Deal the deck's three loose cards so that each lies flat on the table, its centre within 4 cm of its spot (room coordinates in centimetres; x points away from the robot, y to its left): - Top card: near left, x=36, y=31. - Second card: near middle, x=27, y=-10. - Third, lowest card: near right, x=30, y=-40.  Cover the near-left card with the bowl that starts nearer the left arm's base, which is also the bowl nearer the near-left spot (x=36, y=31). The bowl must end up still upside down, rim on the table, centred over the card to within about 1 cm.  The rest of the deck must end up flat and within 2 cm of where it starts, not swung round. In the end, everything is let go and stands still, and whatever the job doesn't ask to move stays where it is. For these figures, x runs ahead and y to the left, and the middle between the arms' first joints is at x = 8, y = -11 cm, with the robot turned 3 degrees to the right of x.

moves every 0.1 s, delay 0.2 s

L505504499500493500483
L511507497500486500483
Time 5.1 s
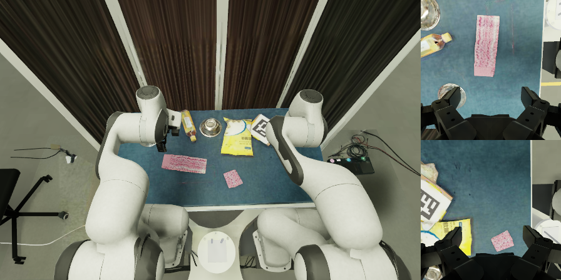C562 R581728361500600499495499400085e575643243 L454726365499600501496501400085e450643246

L525517493500478500487
L537527490500472500500
L551540485500467500500
L560549482500463500500
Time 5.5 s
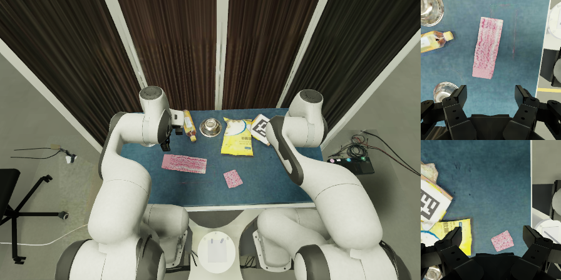C562 R581728361500600499495499400085e575643243 L458728365500600501509501400068e451643246

L566554480500460500500
L569556479499458500500
L570557479499456500500
L571556480499454500500
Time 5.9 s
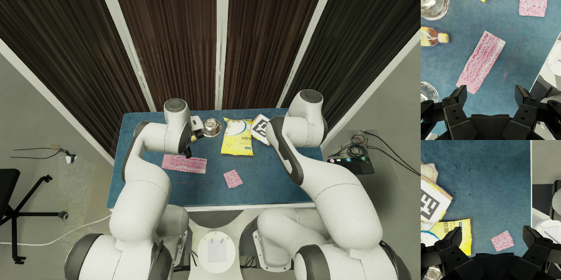C562 R581728361500600499495499400085e575643243 L477740361499600501543501410068e456643247

L572556480499453499500
L573556481499453499500
L573557481499454498500
L574556482498454498500
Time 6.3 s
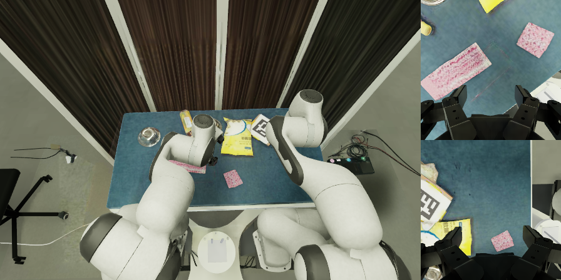C562 R581728361500600499495499400085e575643243 L498755356498600502579502438068e462641254

L569554485497455497500
L565551487497456496500
L554550491496459496500
L547550493496462495500
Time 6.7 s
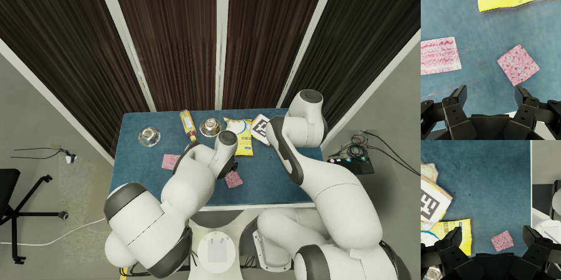C562 R581728361500600499495499400085e575643243 L518770350497600504598504478068e468638268

L535548495495465494500e476512635
L528548495495466492500e477519625
L522545493494472492500e484523604
L515543491493479494500e493524582
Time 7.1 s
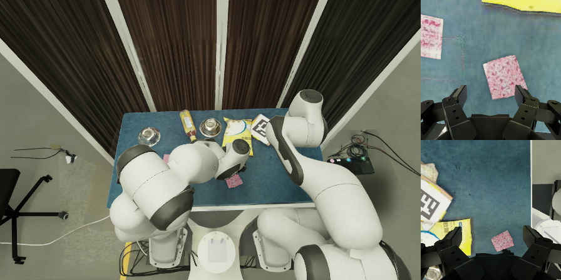C562 R581728361500600499495499400085e575643243 L527781350494600506599505511068e468638292

L511537489493487496500
L510527492495493498500
L509516496498496498500
L508508498
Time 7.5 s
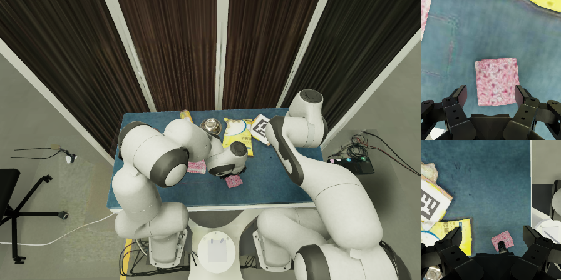C562 R581728361500600499495499400085e575643243 L529792349499600501596501529068e464642313

L506504499
L504503499
L503503499
L503503499
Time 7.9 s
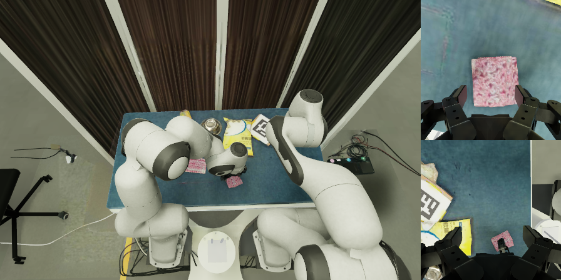C562 R581728361500600499495499400085e575643243 L530795348500600500595500531068e464644317

L503503499
L503503498
L503503498
L503503498
L503503498
L503503498
L503503498
L502503499
L501502499
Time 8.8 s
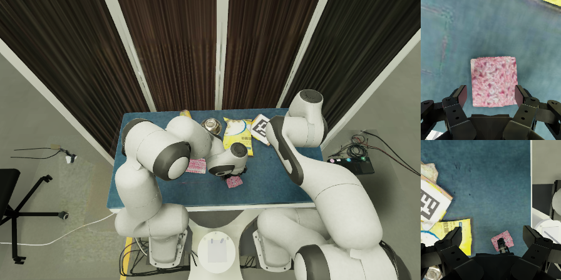C562 R581728361500600499495499400085e575643243 L531795348500600501595500532068e464644317

hold
hold
hold
hold
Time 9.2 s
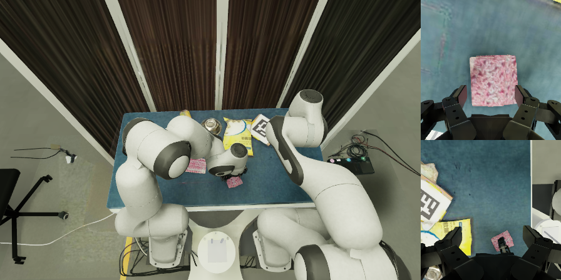C562 R581728361500600499495499400085e575643243 L531795348500600500595500532068e465645318

L498504501
L496509502
L496513501
L496515500
L498514499
L500512499
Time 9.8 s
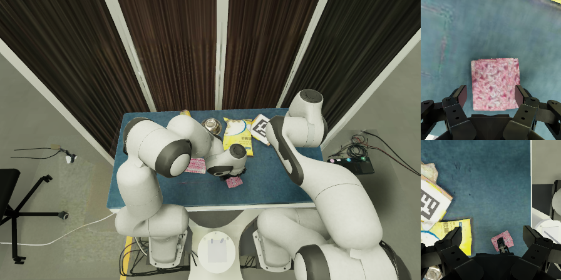C562 R581728361500600499495499400085e575643243 L530797349500600501595500532068e465646320

L502510500
L502508500
L502505501
L502503501
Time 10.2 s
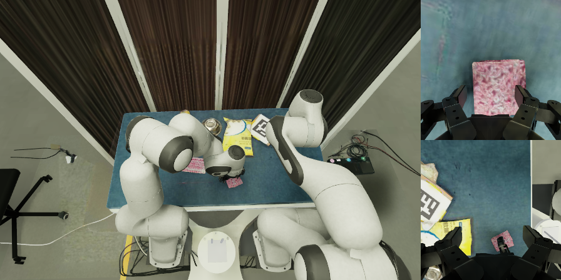C562 R581728361500600499495499400085e575643243 L529801348500600500595500532068e466648323

L501502500
hold
hold
hold
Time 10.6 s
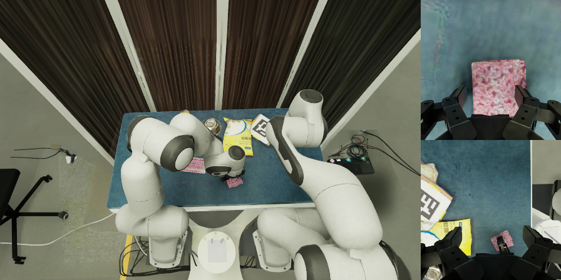C562 R581728361500600499495499400085e575643243 L529802349500600501595499532068e466649324

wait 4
L500499499
L500496499
L500495499500500501478
L500495499500500501478
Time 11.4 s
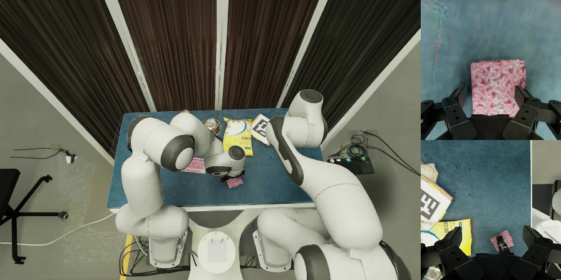C562 R581728361500600499495499400085e575643243 L530802349501600501595499532068e467649324

L499495499499500501481
L500493499499499500491
L497490497498499501494
L495486497498500501495
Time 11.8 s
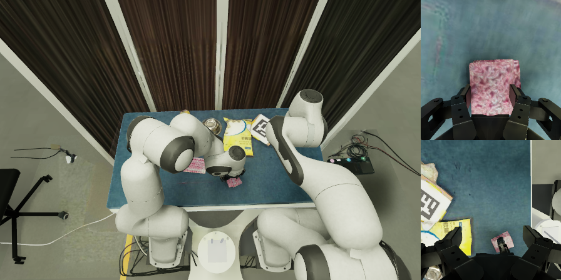C562 R581728361500600499495499400085e575643243 L530801349500600502595499532052e467648323

L494476499499501501495
L491468500
L488467502502502503490
L484470503503503504490
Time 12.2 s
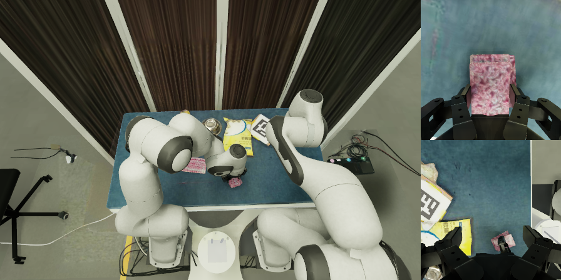C562 R581728361500600499495499400085e575643243 L532799348502600499594498534051e465648323

L482479502504503505490
L481487501503503505490
L482493500502502504490
L483495500502502504490
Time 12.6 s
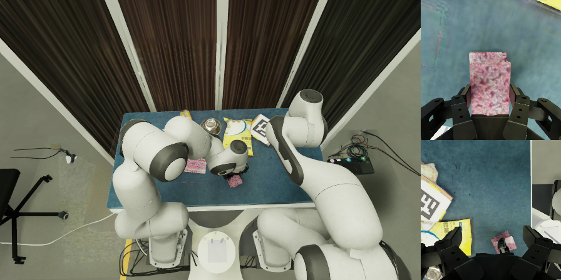C562 R581728361500600499495499400085e575643243 L533791348504600499594497534051e463644316

L485496500501502504490
L486496500501502503490
L486495501502502503490
L486495501502502503490
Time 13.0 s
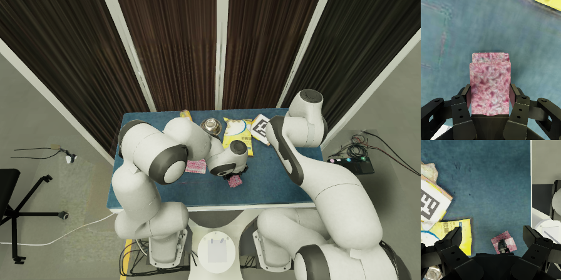C562 R581728361500600499495499400085e575643243 L533791348503600499594498534051e463643315

L487495500502502503490
L487495500502502503490
L487495501502502503490
L487495501502502503490
L487495501502502503490
L487495501502502503490
L487495501502502503490
L488495501502502503490
L491496501502501503490
L494497501
L497498501
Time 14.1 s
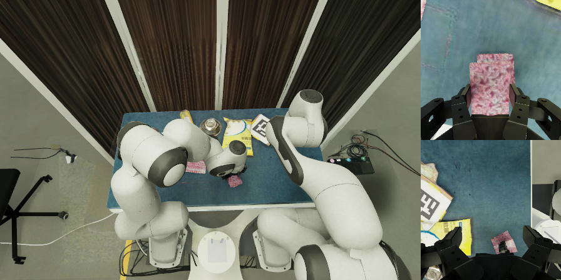C562 R581728361500600499495499400085e575643243 L530790348501600500594499533051e463642312

L499499500
hold
hold
hold
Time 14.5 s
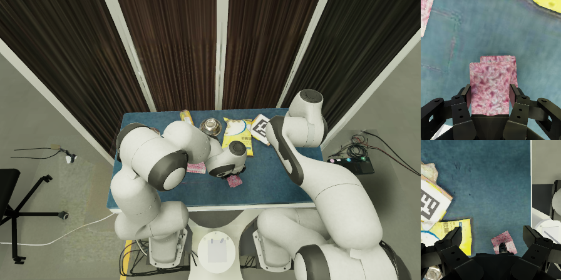C562 R581728361500600499495499400085e575643243 L529790348500600501595499532051e463641310

L499493500
L498486500
L485474502
L470464505
R495505499500491500483 L441467508503502502490e523491375
R490510498500482500483 L417471511505502503490e516497373
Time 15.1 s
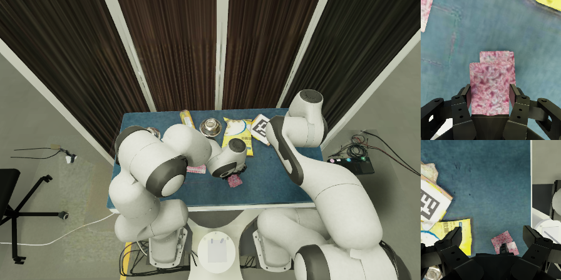C562 R581728361500600499495499400085e575643243 L530786347502600497594499534051e464640303

R477523495500471500487 L400475513504502504490e507501391
R467537493500464500500 L394479513502502505490
R454553489500457500500 L398484511497502506490
R446564486500453500500 L404490507490502506490
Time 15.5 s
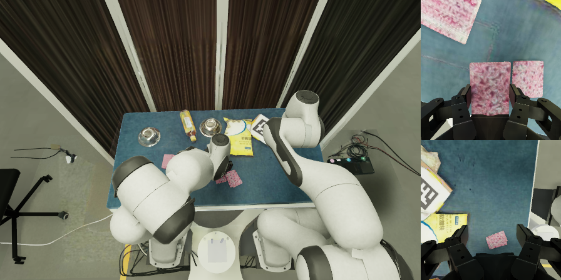C562 R577730361500600499513499401068e577643244 L508781348500600494594502533051e469637280

R440570485500449500500 L409494505487501503490
R438573484500447500500 L408497506486501500490
R437573484499445500500 L408499507489501496490
R437573485497444500500 L408500506491501494490
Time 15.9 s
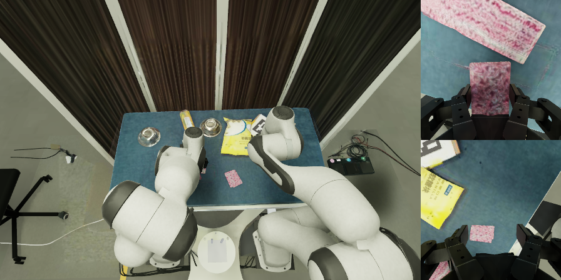C562 R560746357500600500556500417068e583642247 L478778349494599486594510532051e469638270

R442570487497444499500 L409501506496501492490
R447569489497445500500 L410502506499500492490
R457566492498448500500 L410503506504501493490
R466563494498450500500 L409505508508501495490
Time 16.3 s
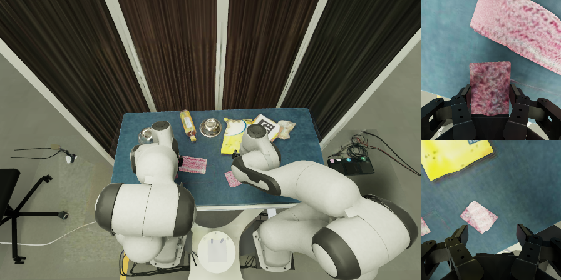C562 R542765351500600501592500461068e583637262 L449777350500598479594507532051e466637275

R480559497499455500500 L413508510512501498490
R490556499499459500500 L417512510513501501490
R498547502499468500500 L430521509512502503490
R501539502499476500500 L441530508511502504490
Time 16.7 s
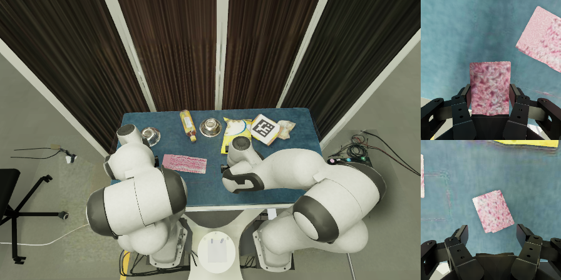C562 R531781349500600501600500509068e574635281 L422777350505599489594499533051e461636280

R501530503499485500500 L462543506507502503490
R500524504499492500500 L478553504503502502490
R499517504499496500500 L490553503
R499512504 L496548504
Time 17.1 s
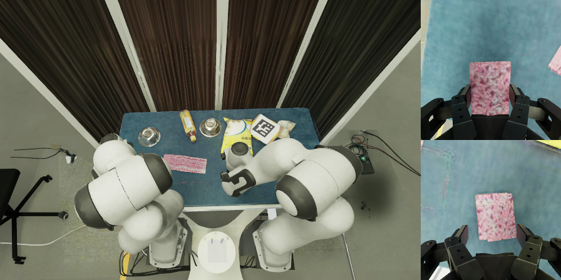C562 R531791348500600500595500532068e567637293 L405782351500600500595500533051e452635287

R499508504 L498539506
R499506503 L497531508
R500505503 L495525508
R500505502 L495522508
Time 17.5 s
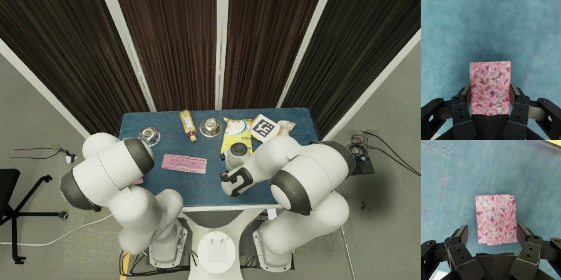C562 R531793348500600500594500534068e565638296 L405793350499600499595501530051e441637297

R500505502 L496517507
R500505502 L497514507
R500505502 L498510507501498500517
R500505502 L499508507501498500517
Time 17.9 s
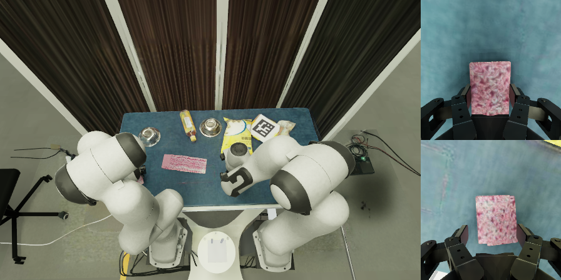C562 R531793349500600500594500534068e565638296 L404798350500600499595500530051e435639302

R500505502 L499507507501498500516
R500504502 L499507507501498500507
R500503501 L499507507
L499507507
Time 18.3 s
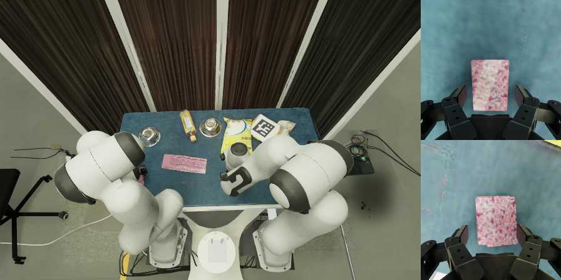C562 R531794349500600499594501534068e564638297 L404798350500600499595500530068e434640303

L499507507
L499507506
L500506504
L500504502
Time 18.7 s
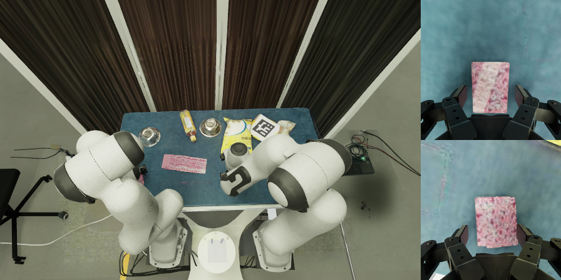C562 R531795349500600499594500534068e563638298 L403799351500600500595500532068e433640303

L500502501
L500494500
L501488499
L502474496499501500500
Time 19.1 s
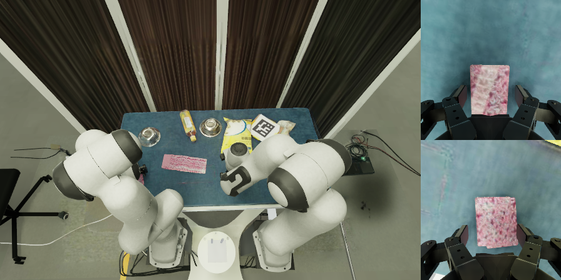C562 R531795349500600499594501534068e563638298 L403800351500600500595500532068e432641305

L504460493498501499500
L504452488496502498500
L503449486496502498500
L503456486497502499500
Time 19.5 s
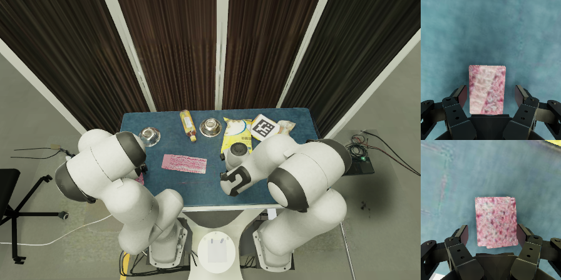C562 R531795349500600499594501534068e563638298 L404796352502600499594499533068e436639302

L504466487498502499500
L506478488498503499500
L507488488498503499500
L508493489499502499500
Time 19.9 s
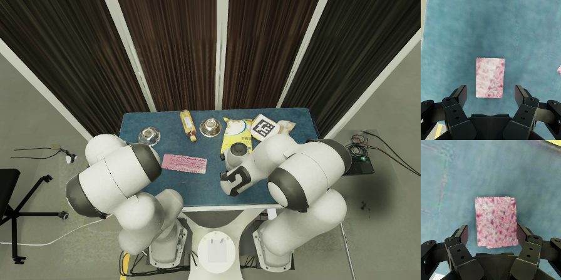C562 R531795349500600499594501534068e563638298 L403786351502600497594499534068e446636293

L508496490
L507496491
L507495492
L506495492
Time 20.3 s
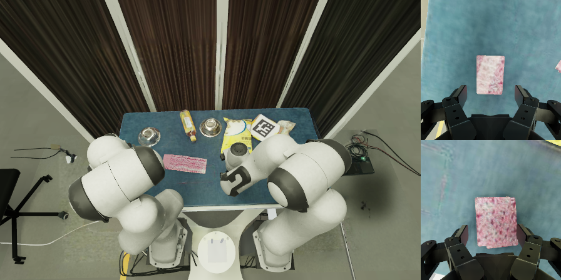C562 R531795349500600499594501534068e563638298 L404784351502600496594499533068e449636291

L506495492
L506495492
L506495492
L506495492
L505495493
L503496494
L501497497
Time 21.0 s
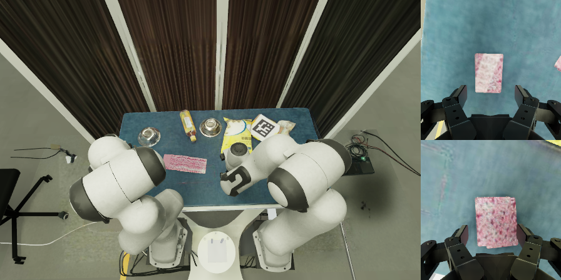C562 R531795349500600499594501534068e563638298 L405784350503600496594499533068e450636290

L500499498
hold
hold
hold
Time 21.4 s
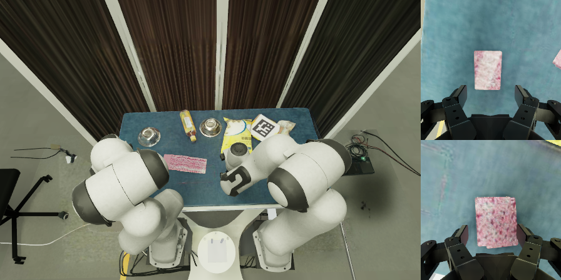C562 R531795349500600499594501534068e563638298 L405783349503600496595499532068e452635288

R500504502
R499508505
R499512506
R499515507
R499515506
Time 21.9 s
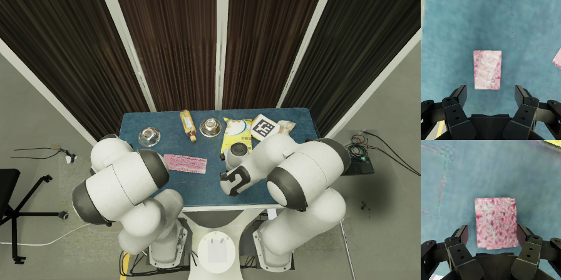C562 R531795350499600500594501534068e563639299 L406783349503600496595499532068e452635288

R499514504
R499512503
R499510502
R499507501
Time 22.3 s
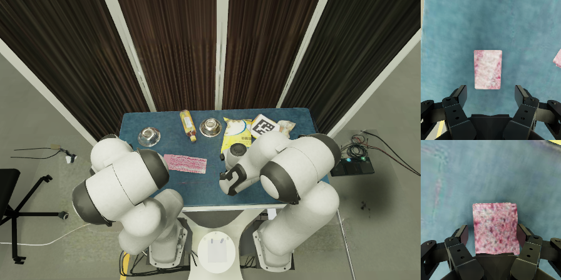C562 R531799351500600500594500534068e560641303 L405783349503600496595499532068e452635288

R498504501
R498501501
R498501500
hold
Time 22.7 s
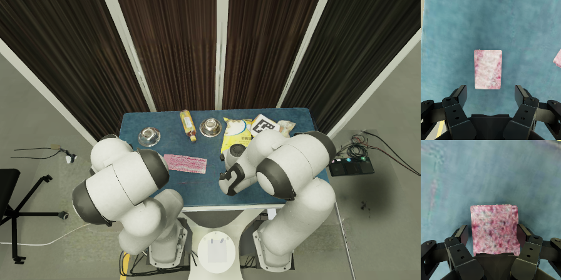C562 R531801351500600500594500534068e558642305 L405783348503600496595499532068e452635289

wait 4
R499498499
R500496500
R500496500500500500478
R500495500500500500478
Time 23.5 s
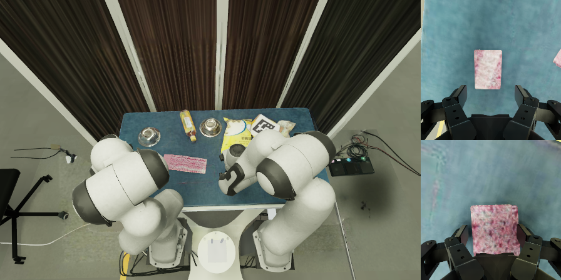C562 R530801351500600500594500535068e558642305 L405783348503600496595499532068e452635289

R501495499500500500481
R504496499500501499491
R507490496499501499494
R507485496499501499494
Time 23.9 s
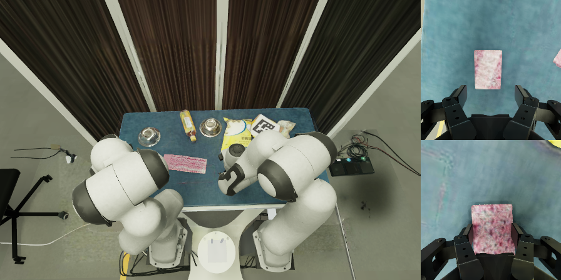C562 R529800352499600501593501535052e558641304 L405783349503600496595499532068e452635289

R506474496499501499494
R506464496
R506463496
R506465496
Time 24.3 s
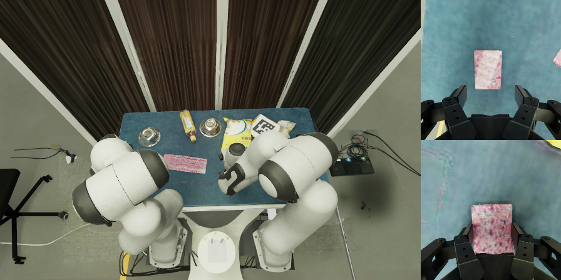C562 R529799352499600500594501535052e560641303 L405783349503600496595499532068e452635289

R507474494
R509482492
R509488491
R510491491
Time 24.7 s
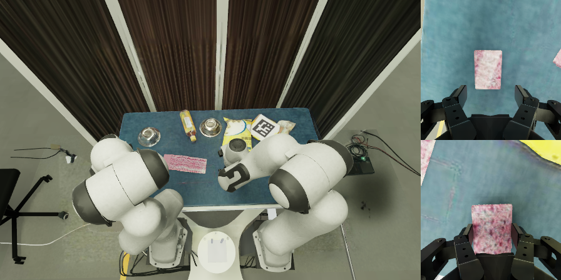C562 R528791353498600500593502536052e564638297 L405783349503600496595499532068e452635289

R509492492
R509492493
R509492493
R509492493
